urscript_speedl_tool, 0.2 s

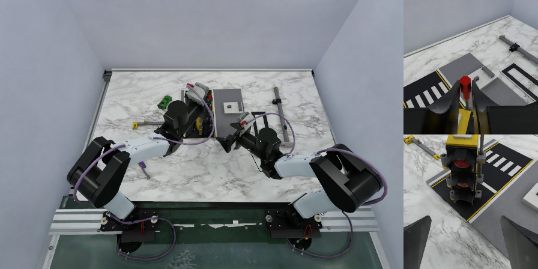R 98 728 427, -71 13 69, 69 -2 72, 85. L 29 620 508, 57 -3 82, 82 -2 -57, 13. Camera 840, 0 87 49, 100 0 0

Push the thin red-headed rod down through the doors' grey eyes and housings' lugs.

speedl(in_tool([0.000, 0.000, 0.000, 0.00, 0.00, 0.00]), a=5) # right
rq_move(0) # right
speedl(in_tool([-0.029, 0.000, -0.001, 0.00, -0.04, 0.01]), a=5) # left
rq_move(255) # left
